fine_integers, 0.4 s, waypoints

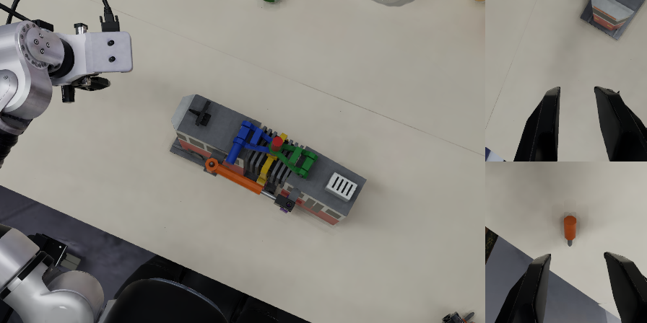R 195 -376 67, 27 -21 -94, 53 85 -4, 42. L 311 262 248, 33 -18 -92, -86 -47 -21, 27. Camera 105 -42 946, 23 10 -97, 40 -92 0
19494,-37634,6685,7667,27113,-1827,4154,31055,26246,24820,-26088,16081,-6050,2692

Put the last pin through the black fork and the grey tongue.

19222,-37946,5672,7586,27156,-2053,4206,30678,31743,25062,-29646,7786,-7148,2642
